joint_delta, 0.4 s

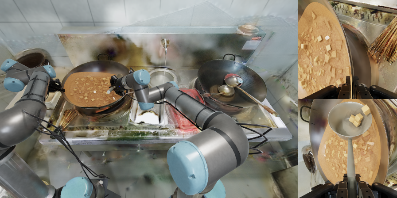R joints 114 -77 100 -157 -64 -99, 528 208 341, 39 66 -64, -53 -41 -74, 16. L joints 115 -65 77 -102 -119 1, 602 591 245, 21 -44 -88, -35 80 -48, 8. Camera -75 -14 965, 63 -1 -77, -2 -100 0

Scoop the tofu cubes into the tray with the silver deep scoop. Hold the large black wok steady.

R336524658101796721484 L500500500500500500492
